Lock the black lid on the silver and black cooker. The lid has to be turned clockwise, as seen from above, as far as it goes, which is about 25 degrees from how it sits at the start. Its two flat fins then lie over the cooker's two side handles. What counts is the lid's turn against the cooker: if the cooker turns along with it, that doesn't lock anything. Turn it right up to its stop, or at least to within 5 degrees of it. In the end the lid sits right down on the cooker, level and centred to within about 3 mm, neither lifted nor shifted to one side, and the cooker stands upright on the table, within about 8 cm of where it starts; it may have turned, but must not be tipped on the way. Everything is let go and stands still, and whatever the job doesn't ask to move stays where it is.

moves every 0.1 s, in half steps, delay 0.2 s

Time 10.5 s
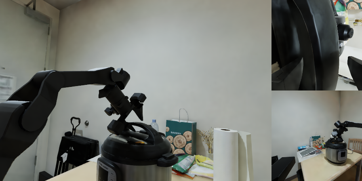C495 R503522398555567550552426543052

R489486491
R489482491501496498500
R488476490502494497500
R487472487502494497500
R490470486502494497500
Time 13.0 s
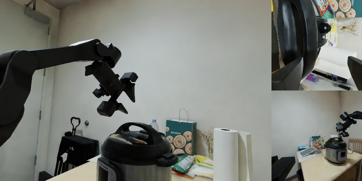C495 R495505388552563558544422544052

hold
hold
hold
hold
hold
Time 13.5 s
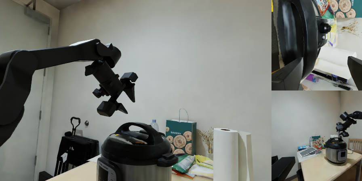C495 R495505389552563558544422544052

hold
hold
hold
hold
hold
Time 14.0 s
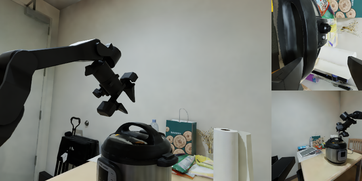C495 R495505389552563558544422544052

done
